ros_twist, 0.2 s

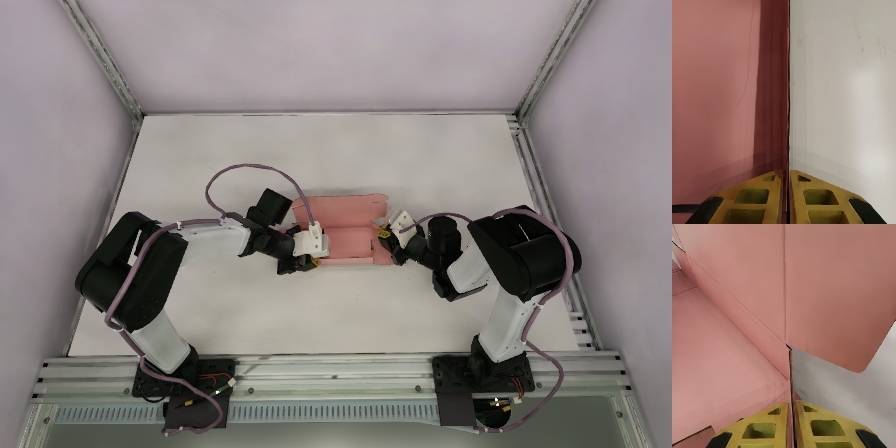R 325 -118 38, 63 68 -37, 76 -64 12, 1. L 250 41 30, -1 -67 -74, -100 0 1, 1. Camera -112 -3 852, 49 -1 -87, -1 -100 0

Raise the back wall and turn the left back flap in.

right_twist: {linear: {x: 0.003, y: -0.004, z: 0.008}, angular: {x: 0.01, y: -0.04, z: 0.03}}
right_gripper: {position: 0.000}
left_twist: {linear: {x: 0.000, y: 0.000, z: 0.000}, angular: {x: 0.00, y: 0.00, z: 0.00}}
left_gripper: {position: 0.000}
